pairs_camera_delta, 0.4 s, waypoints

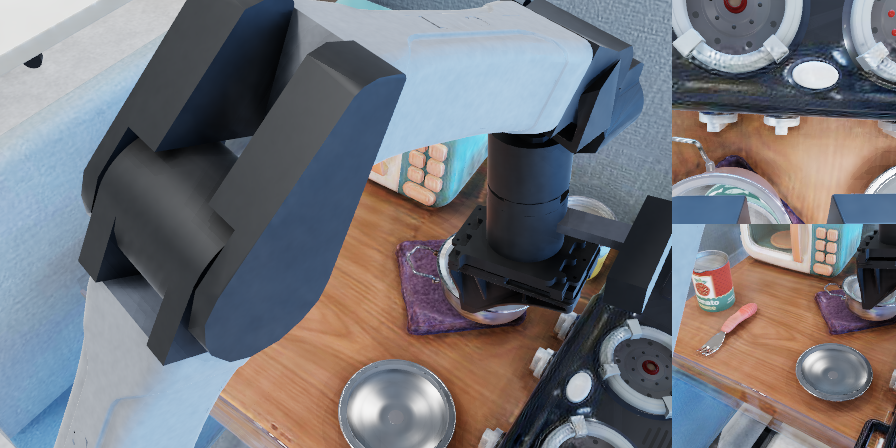R 120 63 612, 13 74 66, -55 61 -57, 11. Camera 569, 0 -64 -76

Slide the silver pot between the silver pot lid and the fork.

position x=+2 y=-16 z=-16 rotation rx=+2.3 ry=+2.0 rz=-1.7 grip=-11
